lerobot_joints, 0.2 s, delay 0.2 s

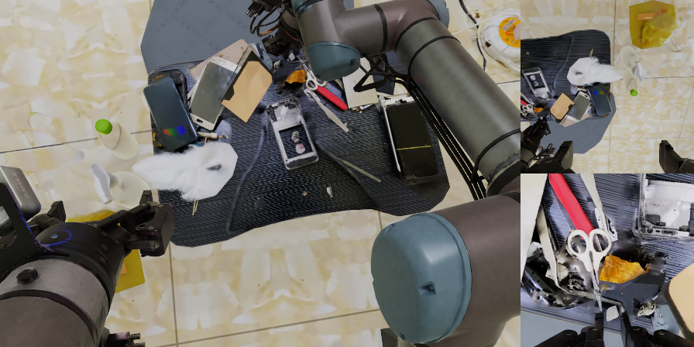R joints 98 -47 78 -121 -90 -8, 702 -2 13, 0 0 -100, -28 96 0, 20. L joints 73 -126 111 -102 -81 -14, 375 296 425, 47 1 -88, 0 100 1, 88. Camera 329 161 915, 12 -8 -99, -11 -99 6
{"right_j1.pos": 97.6, "right_j2.pos": -46.8, "right_j3.pos": 77.9, "right_j4.pos": -120.8, "right_j5.pos": -90.0, "right_j6.pos": -7.8, "right_grip.pos": 23, "left_j1.pos": 72.9, "left_j2.pos": -125.8, "left_j3.pos": 111.3, "left_j4.pos": -102.0, "left_j5.pos": -81.3, "left_j6.pos": -14.4, "left_grip.pos": 100}

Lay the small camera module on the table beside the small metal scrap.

{"right_j1.pos": 97.6, "right_j2.pos": -47.3, "right_j3.pos": 78.7, "right_j4.pos": -120.9, "right_j5.pos": -90.0, "right_j6.pos": -7.9, "right_grip.pos": 23, "left_j1.pos": 72.9, "left_j2.pos": -125.8, "left_j3.pos": 111.3, "left_j4.pos": -102.0, "left_j5.pos": -81.3, "left_j6.pos": -14.4, "left_grip.pos": 100}
